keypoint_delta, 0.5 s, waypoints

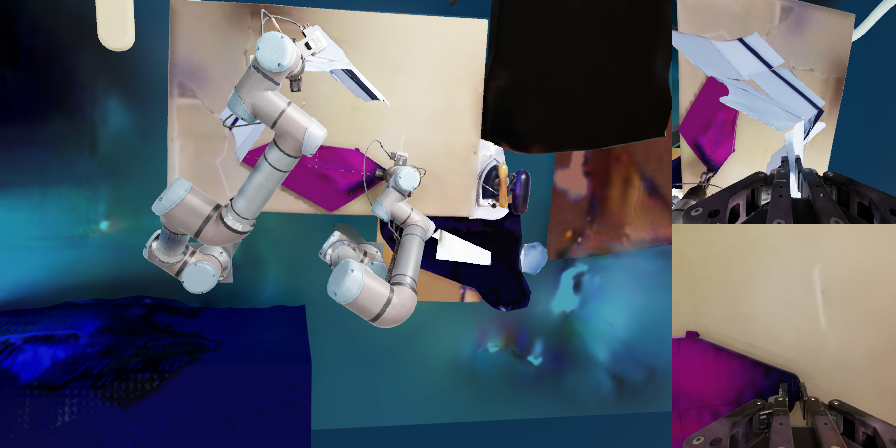R 386 1671 -71, 0 100 0, 98 0 -22, 17. L 31 1219 236, 19 98 8, -8 -7 99, 9. Camera 1956, 11 98 -15, 99 -11 0

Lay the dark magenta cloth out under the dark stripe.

R503499541517501495485501506 L500500500501501491499499508
